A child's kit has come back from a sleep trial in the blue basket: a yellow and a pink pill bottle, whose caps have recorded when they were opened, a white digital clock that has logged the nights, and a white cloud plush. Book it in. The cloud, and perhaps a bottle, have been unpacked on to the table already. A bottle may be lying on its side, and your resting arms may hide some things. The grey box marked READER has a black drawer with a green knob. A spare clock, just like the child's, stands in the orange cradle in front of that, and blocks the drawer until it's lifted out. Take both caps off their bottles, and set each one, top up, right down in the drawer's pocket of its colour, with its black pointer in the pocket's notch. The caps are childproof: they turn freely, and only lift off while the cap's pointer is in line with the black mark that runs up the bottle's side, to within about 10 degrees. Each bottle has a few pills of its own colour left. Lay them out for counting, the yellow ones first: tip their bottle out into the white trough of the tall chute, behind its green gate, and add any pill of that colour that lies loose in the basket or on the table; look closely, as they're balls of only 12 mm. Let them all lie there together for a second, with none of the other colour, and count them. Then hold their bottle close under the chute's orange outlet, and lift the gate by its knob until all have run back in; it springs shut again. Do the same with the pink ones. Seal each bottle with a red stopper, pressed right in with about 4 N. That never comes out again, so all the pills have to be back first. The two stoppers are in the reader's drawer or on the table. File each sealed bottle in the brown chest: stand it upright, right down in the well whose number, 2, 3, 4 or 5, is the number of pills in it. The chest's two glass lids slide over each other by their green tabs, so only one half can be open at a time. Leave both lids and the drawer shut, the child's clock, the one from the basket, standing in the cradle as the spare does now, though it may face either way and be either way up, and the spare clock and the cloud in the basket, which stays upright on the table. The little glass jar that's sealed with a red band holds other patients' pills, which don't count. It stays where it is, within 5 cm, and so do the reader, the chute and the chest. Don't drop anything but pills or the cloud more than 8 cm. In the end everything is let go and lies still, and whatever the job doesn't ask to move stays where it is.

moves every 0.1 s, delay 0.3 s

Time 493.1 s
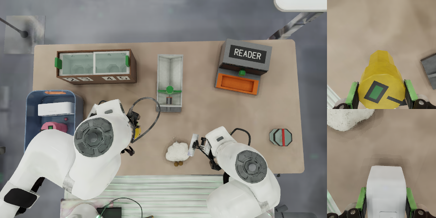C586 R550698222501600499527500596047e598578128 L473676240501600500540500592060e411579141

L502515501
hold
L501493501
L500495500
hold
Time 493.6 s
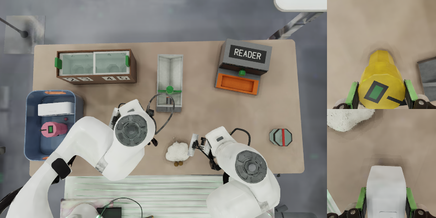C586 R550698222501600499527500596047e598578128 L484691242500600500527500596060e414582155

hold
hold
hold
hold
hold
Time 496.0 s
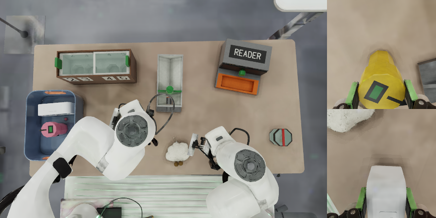C586 R550700222500600499527501596047e598578129 L484693242500600501527499596060e414583155

R502502501
R502502500
R500500500
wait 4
R501500500500500500514 L500500500500500500518
R500500500500500500514 L500500500500500500518
R500499500500500500514 L500499500500500500518
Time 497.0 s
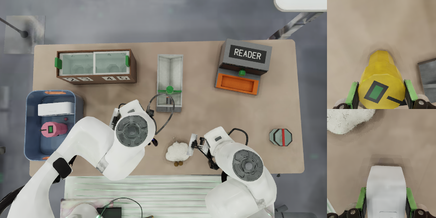C586 R550702222500600499527501596047e597578130 L484693242500600501527499596060e414583155

R500499500500500500509 L500499500500500500512
R502483503500502500500 L498484500
R504466506500503500500 L496469500
R512467525502514500500 L472467499500501501500
R520484542503525500500 L451479498499502501500
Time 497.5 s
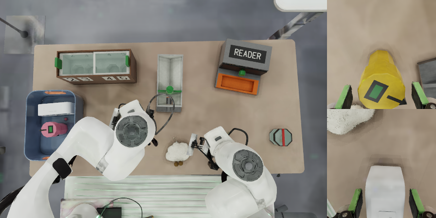C586 R550701222500600499527500596061e598578130 L484692242500600501527499596078e413582154

R526500557504529500494 L438493499499503499500
R524499559504530500494 L440494499500503499500
R523494557504530500493 L441493498500503500500
R523495555504530501500 L440493498500503500500
R524497557505530502495 L440494498499503500500
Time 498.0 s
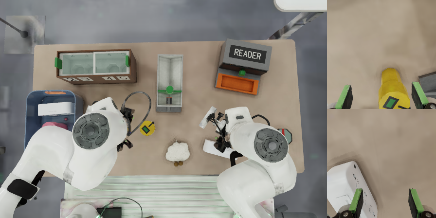C586 R559691241500600505562496578058e598578136 L463680242500600500530500595078e410579141

R523497557505530502500 L440494498500503500500
R523496557505530502494 L441493498500503500500
R524496558505530503500 L440493498500503500500
R524497557505530504494 L439494499499503500500
R524498556505529504500 L439494499499503501500
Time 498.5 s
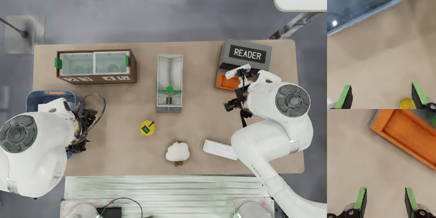C586 R572688271502599513595494529050e599581155 L431677241500600501535499594078e407578128

R516511543504519503500 L439493499499503501500
R509524530502510501500 L440493498500503501500
R502519513501504501500 L456507499
R500504505 L473521499499502500500
R500494499 L492519502
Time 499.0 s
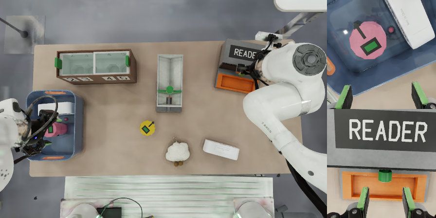C586 R583690298504598520598500482044e602588173 L398673240500600500540500592078e404578124

R499498498 L496505502
R499502499 L499495501
L499498499
hold
hold
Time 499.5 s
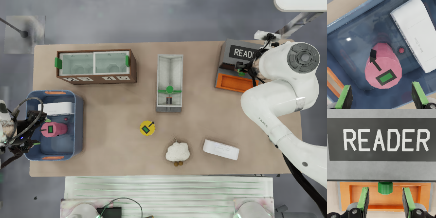C586 R583693300504598520598500480044e602590176 L388678240501600500542500591078e402578127

hold
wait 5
R500507500 L500509502500499500500
R501513499 L500516503
R501515499 L500520505501499500500
R502506500 L500510503
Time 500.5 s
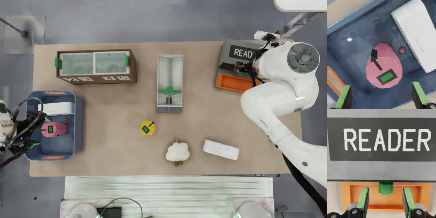C586 R583694300504598520598501480044e602590177 L388678240500600499542501591078e402578127

R501503500 L500506500
R501505500500501499500 L500507499
R501507500 L500509500
R500506501 L500508501
R501505500 L500507501
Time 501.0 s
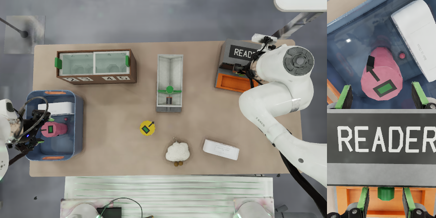C586 R583699300503598520598501480044e602591178 L388685241500600500541500591078e402578130

R501505499 L500508500
R501505500 L500508500
R500503500500501499460 L500504501500500500460
R501501500500501499460 L500501501500500500460
R501500500500500500460 L500500500500500500460
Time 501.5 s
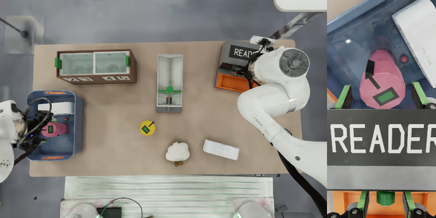C586 R583702300503598520598501480044e602592179 L388689241500600500541500591078e402578131

R501500501500500500467 L500501499500500500460
R501500500500500500475 L500501499500500500460
R501500500500500500475 L500501499500500500460
R498500490500500500475 L500501499500500500460
R496500480
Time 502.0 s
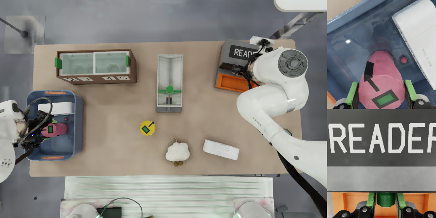C586 R583702300504598520598500480025e602592179 L388689242500600500541500591060e402578132

R494500471
R494500471
R495500474
R495500474
R495500475
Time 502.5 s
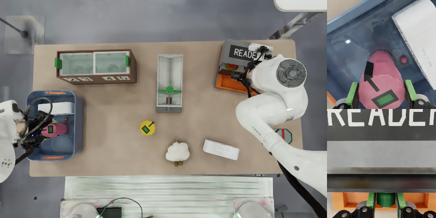C586 R582702292504598520598501480025e601589174 L388689242500600500541500591060e402578132

R496500479
R497499484
R498499490
R498499491
R498499491
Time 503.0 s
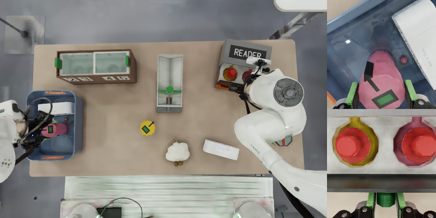C586 R580702281504598520598501480025e601585166 L388689242500600500541500591060e402578132

R498499490
R498499490
R498499491
R498499491
R498499492
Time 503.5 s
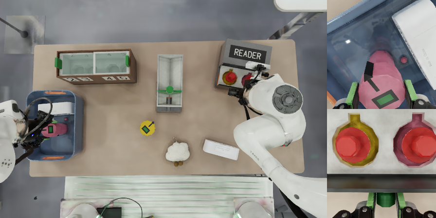C586 R579702277504598520598501480025e600583163 L388689242500600500541500591060e402578132

R499499495
R500499498
hold
hold
R500499499500500500519 L500483500
